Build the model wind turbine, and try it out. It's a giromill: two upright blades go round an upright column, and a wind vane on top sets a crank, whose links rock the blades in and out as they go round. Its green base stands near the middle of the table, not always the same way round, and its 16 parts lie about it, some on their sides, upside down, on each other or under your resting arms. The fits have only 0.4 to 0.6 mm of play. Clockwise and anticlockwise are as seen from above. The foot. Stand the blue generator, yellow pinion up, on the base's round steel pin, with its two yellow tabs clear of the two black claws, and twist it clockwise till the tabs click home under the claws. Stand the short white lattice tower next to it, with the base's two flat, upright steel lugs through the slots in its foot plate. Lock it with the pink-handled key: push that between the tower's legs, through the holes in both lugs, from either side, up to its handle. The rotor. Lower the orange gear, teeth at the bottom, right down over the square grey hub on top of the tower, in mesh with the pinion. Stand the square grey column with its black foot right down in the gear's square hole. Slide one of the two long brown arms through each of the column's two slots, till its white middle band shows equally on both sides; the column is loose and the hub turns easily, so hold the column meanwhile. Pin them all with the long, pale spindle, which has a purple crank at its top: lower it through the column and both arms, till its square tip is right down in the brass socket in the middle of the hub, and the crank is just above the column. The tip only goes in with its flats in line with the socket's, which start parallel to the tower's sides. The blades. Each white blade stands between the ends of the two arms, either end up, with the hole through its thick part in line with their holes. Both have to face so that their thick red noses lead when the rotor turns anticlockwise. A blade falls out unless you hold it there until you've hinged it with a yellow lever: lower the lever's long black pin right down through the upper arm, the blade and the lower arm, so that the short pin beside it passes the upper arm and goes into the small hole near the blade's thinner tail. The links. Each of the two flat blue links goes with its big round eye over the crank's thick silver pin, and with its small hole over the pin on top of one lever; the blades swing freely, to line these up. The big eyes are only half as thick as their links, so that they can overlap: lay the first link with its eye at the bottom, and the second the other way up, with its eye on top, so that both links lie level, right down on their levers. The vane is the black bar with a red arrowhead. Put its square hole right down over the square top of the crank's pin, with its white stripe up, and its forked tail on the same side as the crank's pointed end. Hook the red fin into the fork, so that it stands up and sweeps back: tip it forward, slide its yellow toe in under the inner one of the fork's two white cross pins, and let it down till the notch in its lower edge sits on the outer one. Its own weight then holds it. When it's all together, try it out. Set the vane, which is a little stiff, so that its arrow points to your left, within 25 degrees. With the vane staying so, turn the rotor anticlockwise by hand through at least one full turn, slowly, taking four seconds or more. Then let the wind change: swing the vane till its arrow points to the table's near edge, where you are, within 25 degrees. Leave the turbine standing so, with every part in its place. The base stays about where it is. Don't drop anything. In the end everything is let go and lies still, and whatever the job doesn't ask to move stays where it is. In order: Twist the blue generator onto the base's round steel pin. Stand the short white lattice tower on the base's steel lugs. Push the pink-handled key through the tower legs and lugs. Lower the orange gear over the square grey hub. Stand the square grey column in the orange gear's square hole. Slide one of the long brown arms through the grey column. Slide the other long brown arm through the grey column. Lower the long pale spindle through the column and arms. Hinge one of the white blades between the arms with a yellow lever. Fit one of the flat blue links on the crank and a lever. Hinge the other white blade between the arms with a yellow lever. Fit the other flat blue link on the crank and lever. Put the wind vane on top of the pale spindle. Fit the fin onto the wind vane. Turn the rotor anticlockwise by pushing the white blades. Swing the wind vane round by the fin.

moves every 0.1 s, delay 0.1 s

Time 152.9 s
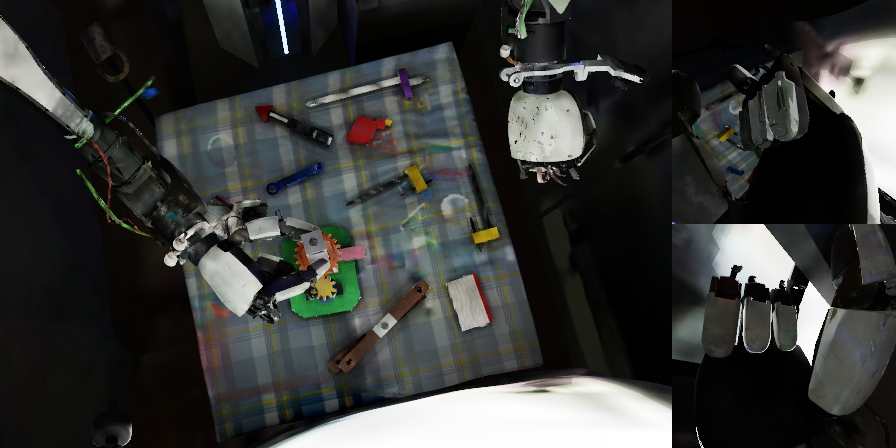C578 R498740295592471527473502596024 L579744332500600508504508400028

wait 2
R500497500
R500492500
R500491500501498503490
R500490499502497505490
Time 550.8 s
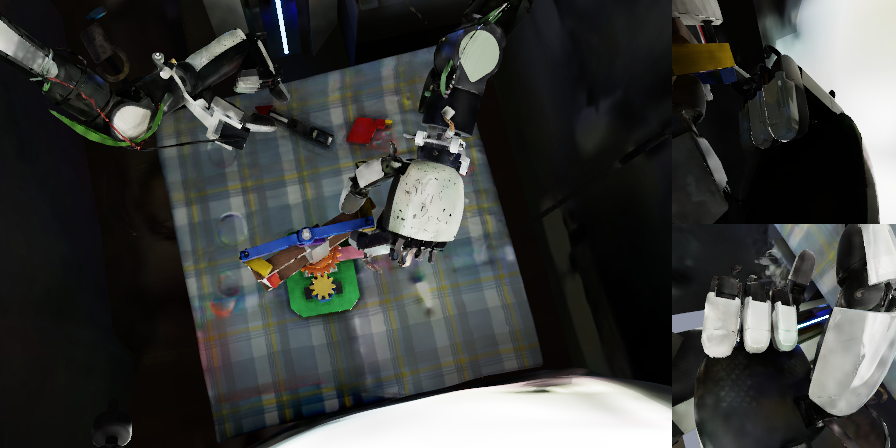C578 R482762352546586478456500410027 L509721299406530482520505402022

L532490504508497505505
L533500503513495508505
L531507502517495510500
L529512502519495510500
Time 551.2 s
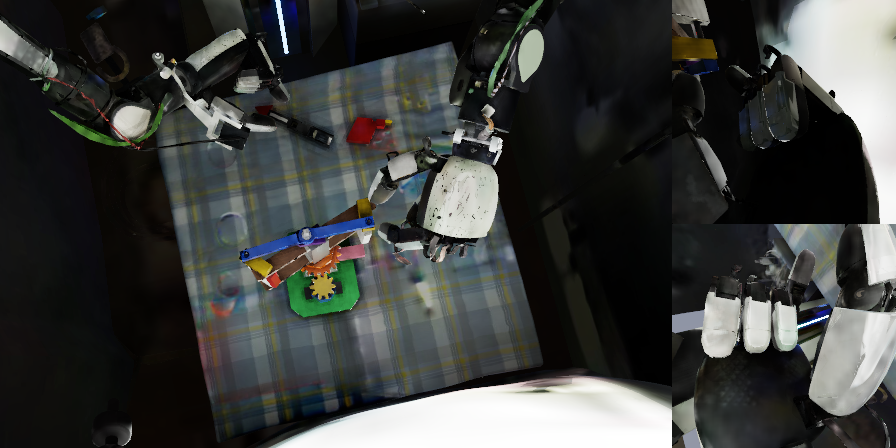C578 R482762352546586478456500410028 L520722301405529485521520404023

L527512501519494510500
L527513501518495509500
L528514502518496508500
R500507499 L527514502518496509500
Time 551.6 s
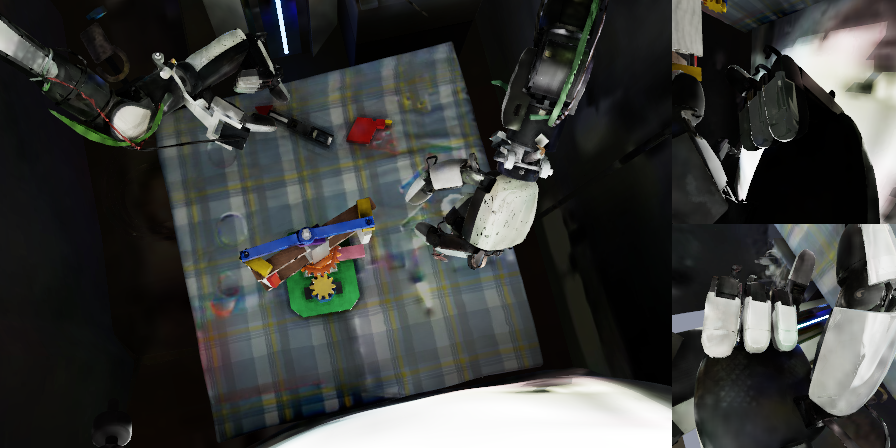C578 R482762352546586478456500410028 L532727302404522485524545414023

R501513499 L526515502519496508500
R501517500 L526515502519496508500
R502518500 L525515502518496508500
R502517500 L524515502517497507500
